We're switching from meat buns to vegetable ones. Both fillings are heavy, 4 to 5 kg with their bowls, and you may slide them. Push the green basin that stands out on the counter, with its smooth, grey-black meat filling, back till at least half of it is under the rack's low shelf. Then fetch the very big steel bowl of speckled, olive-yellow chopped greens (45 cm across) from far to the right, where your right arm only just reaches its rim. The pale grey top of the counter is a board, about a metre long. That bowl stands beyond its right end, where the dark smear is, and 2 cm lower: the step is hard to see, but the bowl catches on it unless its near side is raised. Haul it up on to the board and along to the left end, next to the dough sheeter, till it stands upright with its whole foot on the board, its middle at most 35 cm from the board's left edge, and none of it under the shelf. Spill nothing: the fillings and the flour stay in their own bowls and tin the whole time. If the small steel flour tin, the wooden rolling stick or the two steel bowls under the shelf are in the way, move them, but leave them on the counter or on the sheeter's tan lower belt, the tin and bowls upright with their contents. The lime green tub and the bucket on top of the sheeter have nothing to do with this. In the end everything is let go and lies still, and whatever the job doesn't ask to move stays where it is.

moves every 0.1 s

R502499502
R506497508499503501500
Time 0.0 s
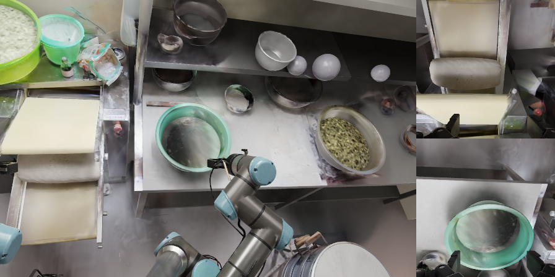C559 R570734361491588546401498485088 L390733338494588546401500488087

R513494517499506503500
R522491529498510505500
R531489542497515508500
R541489555496519510500
R550492568495523511500
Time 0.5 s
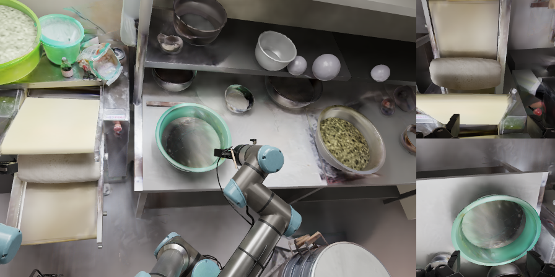C559 R577732371491589545400491497088 L390733338494588546401500488087

R558496581494526513500
R564504593493529514500
R570514604492532515500
R573526613492534515500
R557524589494527511500
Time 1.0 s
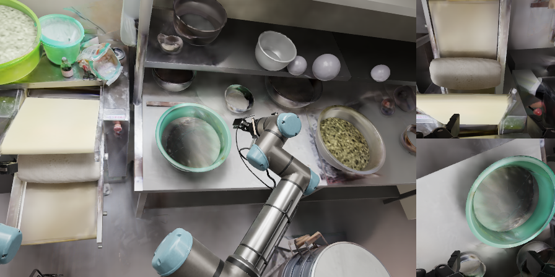C559 R595733399491591541406478528088 L390733338494588546401500488087

R557535593494528512500
R558547598493530512500
R562563608493533513500
R549554587494527510500
R548566590494528510500
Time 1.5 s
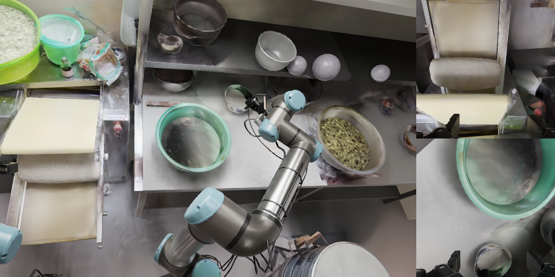C559 R611745426491592538421471554088 L390733338494588546401500488087

R546578591494529511500
R536564572495523508500
R536576576495525509500
R535587576494526509500
R534599579494529509500
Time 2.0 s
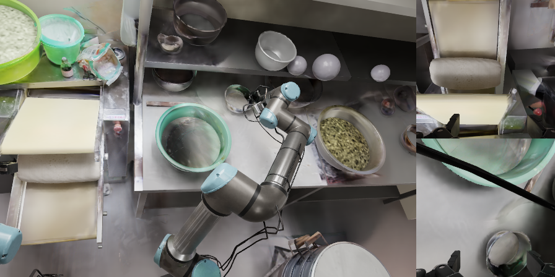C559 R624769452492594534444468576088 L390733338494588546401500488087

R526581561495523507500
R523585558496523507500
R519585552496521507500
R517586549496521506500
R514582544496520506500
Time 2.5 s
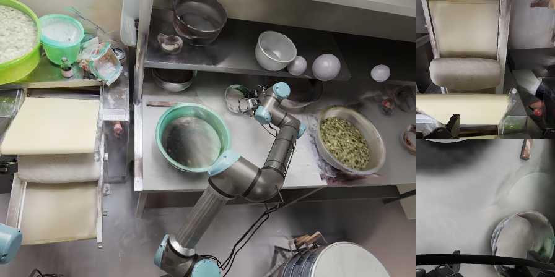C559 R631795470493595531466469589088 L390733338494588546401500488087

R511571535497517505500
R507554526497512503500
R504536516498508502500
R502521509499504501500
R501511505
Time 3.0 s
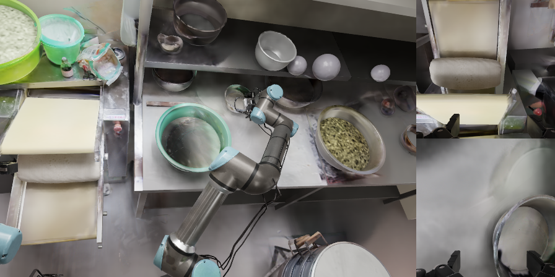C559 R632810477493595529478470593088 L390733338494588546401500488087

R501506503
R501503502
R500502501
hold
hold
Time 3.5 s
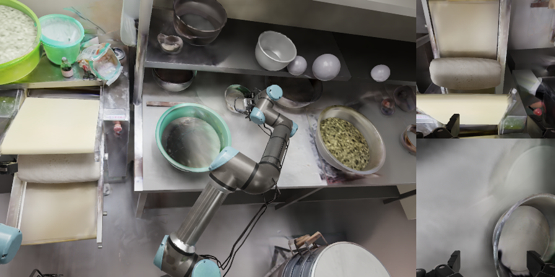C559 R633811478493595529479470593088 L390733338494588546401500488087

hold
hold
R500506502500500500460
R500511504500500500460
R500516507500500500460
R500518508
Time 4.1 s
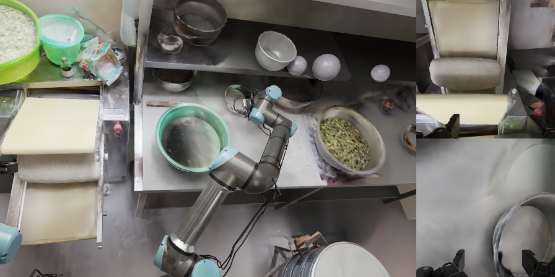C559 R633813479493595529479470593071 L390733338494588546401500488087

R500520509500500500464
R500521510500500500479
R500521510500500500493
R500519509500500500495
R500514507500500500460
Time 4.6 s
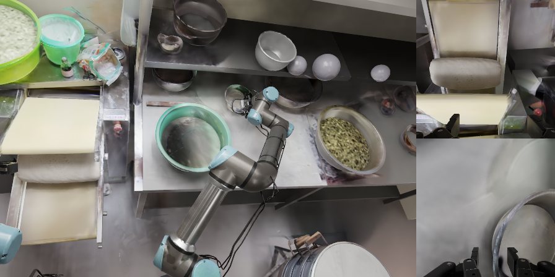C559 R632820482493595529479470593042 L390733338494588546401500488087

R500509505500500500460
R500505503500500500460
R500503502500500500460
R500502501500500500468
R500501500500500500483
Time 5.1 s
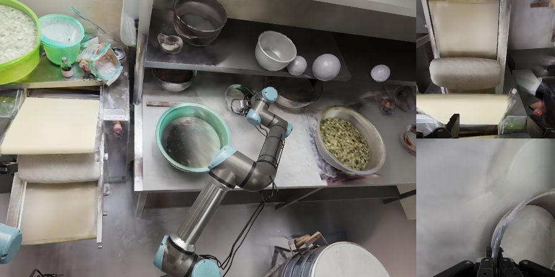C559 R632821483493595529479470593007 L390733338494588546401500488087

R500497499500500500494
R501494499500500500494
R501485496500500500494
R501477493
R502464485
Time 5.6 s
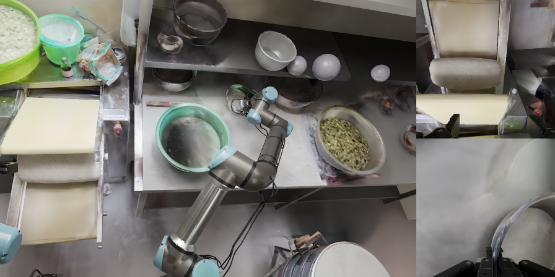C559 R632821482493595529479470593006 L390733338494588546401500488087

R504454477
R505445465
R506439455
R507436446
R507435440
